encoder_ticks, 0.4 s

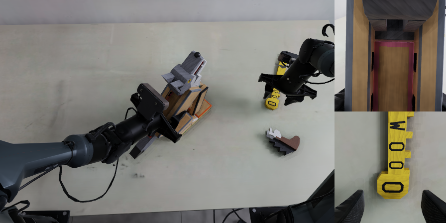R joints -11 119 -78 0 56 12, 378 -375 48, 0 1 -100, -38 -92 -1, 61. L joints -49 103 -40 -3 -31 0, 299 -33 140, 62 -66 -43, -73 -69 0, 63. Camera 4 0 717, 44 -3 -90, -2 -100 2
1924,3396,1161,2052,2680,2180,61,1491,3215,1594,2014,1698,2050,63

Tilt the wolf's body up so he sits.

1924,3396,1161,2052,2680,2180,62,1496,3216,1538,2003,1864,2059,22
